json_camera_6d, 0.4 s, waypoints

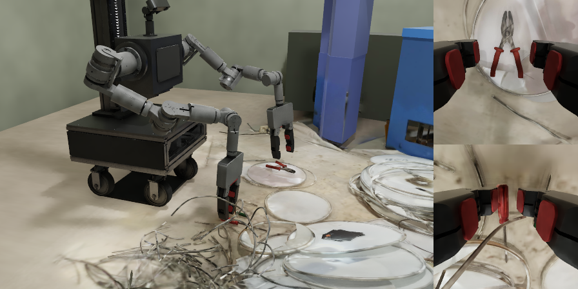R 46 319 1792, -6 93 37, 46 -31 83, 46. L 390 50 2290, 12 94 31, -77 29 -57, 106. Camera 952, 0 -94 -34
{"right": {"position": [0.046, 0.319, 1.792], "rotation": [-0.887, -0.216, 0.409, 0.459, -0.305, 0.834], "gripper": 0.046}, "left": {"position": [0.390, 0.050, 2.290], "rotation": [0.626, 0.164, -0.763, -0.770, 0.286, -0.570], "gripper": 0.106}}

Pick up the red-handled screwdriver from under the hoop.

{"right": {"position": [0.046, 0.325, 1.789], "rotation": [-0.886, -0.207, 0.415, 0.462, -0.300, 0.835], "gripper": 0.046}, "left": {"position": [0.390, 0.050, 2.290], "rotation": [0.626, 0.162, -0.763, -0.770, 0.284, -0.572], "gripper": 0.106}}
